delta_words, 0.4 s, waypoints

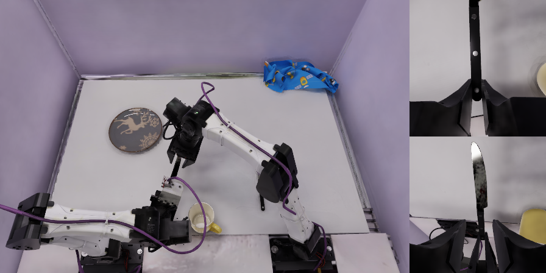R -91 830 412, -27 96 7, 92 28 -27, 38. L -138 881 279, 4 62 79, 95 23 -22, 10. Camera 980, -1 85 52, 100 1 0

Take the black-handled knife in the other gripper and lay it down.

R right 19 up 2 away 74 tipaway 3 cw 2 tipleft 8 close 4 L left 9 down 28 away 5 tipnear 2 ccw 9 tipright 8 close 10
